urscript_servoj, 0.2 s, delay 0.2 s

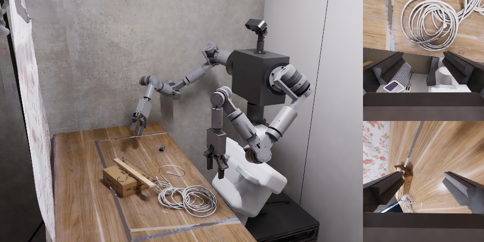R joints 141 -69 -101 -77 46 82 76, 636 -165 138, 46 46 -76, -54 -54 -65, 74. L joints 45 70 -83 -104 -48 139 -56, 421 459 153, -2 -3 -100, 14 -99 2, 74. Camera 1024 1677 891, -32 -88 -34, -94 34 0
servoj([2.4649, -1.2067, -1.7583, -1.3383, 0.8029, 1.4244, 1.3318]) # right
rq_move(0) # right
servoj([0.7801, 1.2164, -1.4497, -1.8141, -0.8327, 2.4198, -0.9716]) # left
rq_move(0) # left

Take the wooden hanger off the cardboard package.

servoj([0.5851, 1.2333, -1.4457, -1.4804, -0.8385, 2.3035, -1.3099]) # left
rq_move(26) # left
